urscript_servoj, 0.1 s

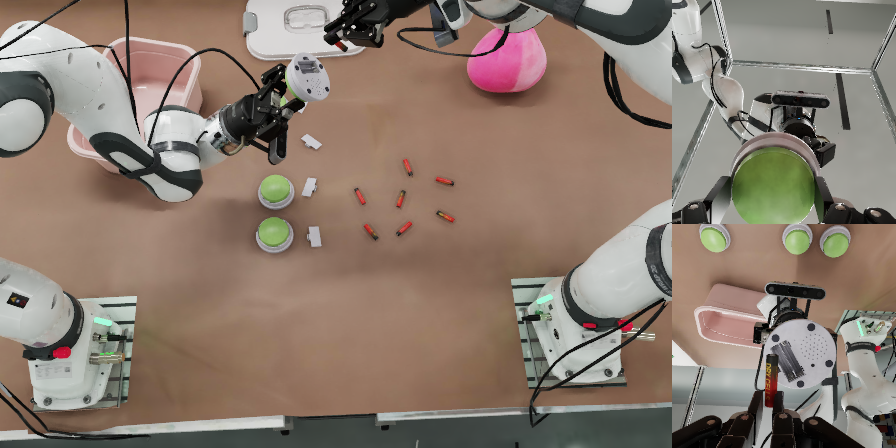R joints 32 -20 9 -125 55 131 101, 353 -42 494, 0 78 -63, -100 -2 -2, 9. L joints -23 24 -16 -138 -131 63 -15, 325 19 402, -3 -72 69, 100 -6 -1, 67. Camera -272 -23 1195, 39 -1 -92, -5 -100 -1
servoj([0.5578, -0.3485, 0.1568, -2.1848, 0.9662, 2.2780, 1.7682]) # right
rq_move(227) # right
servoj([-0.3954, 0.4157, -0.2812, -2.4005, -2.2939, 1.1021, -0.2601]) # left
rq_move(53) # left

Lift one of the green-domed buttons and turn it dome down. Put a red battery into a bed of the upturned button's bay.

servoj([0.5798, -0.3356, 0.1715, -2.1602, 1.0131, 2.3055, 1.7887]) # right
rq_move(254) # right
servoj([-0.4131, 0.6672, -0.3558, -2.1897, -2.3446, 0.8909, -0.1878]) # left
rq_move(172) # left
